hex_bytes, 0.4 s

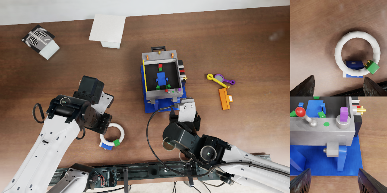R 119 671 170, -8 58 81, 100 1 9, 50. L -174 658 120, -1 100 5, 94 2 -35, 53. Camera 791, -1 95 31, 100 1 0

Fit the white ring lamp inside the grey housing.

80080080080080080075375B7AC9077EC7D983B69B
